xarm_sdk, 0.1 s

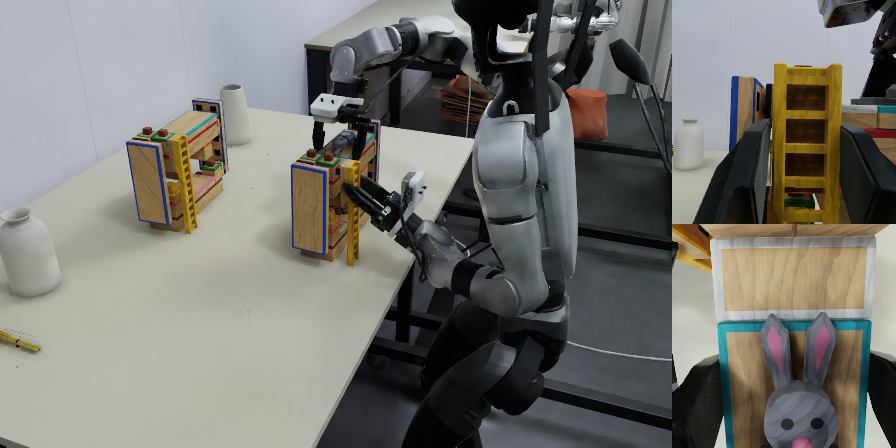R 303 -11 162, 3 34 -94, 100 -6 0, 63. L 245 66 159, 86 -4 50, -5 -100 1, 31. Camera -87 1000 638, 31 -81 -49, -93 -36 0
right.set_servo_cartesian([302.5, -11.2, 162.2, 179.7, -19.7, 86.4])
right.set_gripper_position(660)
left.set_servo_cartesian([244.6, 65.9, 159.1, 1.4, -59.9, 176.0])
left.set_gripper_position(326)

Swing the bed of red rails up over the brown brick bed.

right.set_servo_cartesian([302.0, -11.9, 161.7, 180.2, -19.5, 86.1])
right.set_gripper_position(240)
left.set_servo_cartesian([249.2, 65.4, 158.1, 0.7, -60.2, 176.5])
left.set_gripper_position(0)
